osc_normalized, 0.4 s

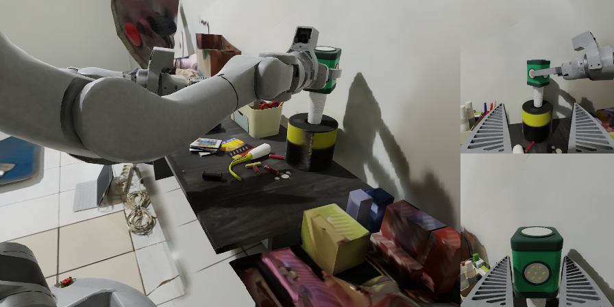R 821 -137 289, 92 35 -20, 35 -94 0, 94. L 614 -11 252, 89 -46 -9, -46 -89 0, 118. Camera 70 -648 514, 57 67 -48, 76 -65 0

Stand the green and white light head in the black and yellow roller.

[0.002, 0.000, -0.112, 0.000, 0.000, 0.000, 0.10, 0.000, 0.000, 0.000, 0.000, 0.000, 0.000, -1.00]
